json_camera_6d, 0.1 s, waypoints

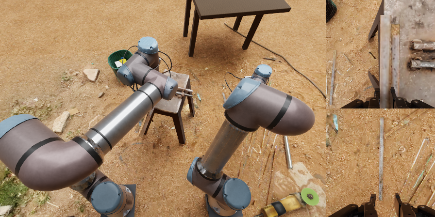R 514 -32 1162, 5 51 86, 100 -8 -1, 33. L -54 -88 944, 1 49 87, 95 27 -16, 19. Camera 806, -1 -52 -85
{"right": {"position": [0.514, -0.032, 1.162], "rotation": [-0.065, -0.858, 0.510, 0.997, -0.081, -0.010], "gripper": 0.033}, "left": {"position": [-0.054, -0.088, 0.944], "rotation": [0.314, -0.831, 0.460, 0.950, 0.271, -0.157], "gripper": 0.019}}

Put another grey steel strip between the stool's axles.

{"right": {"position": [0.515, -0.032, 1.163], "rotation": [-0.054, -0.856, 0.514, 0.997, -0.074, -0.018], "gripper": 0.034}, "left": {"position": [-0.034, -0.066, 0.961], "rotation": [0.303, -0.832, 0.464, 0.953, 0.261, -0.153], "gripper": 0.000}}
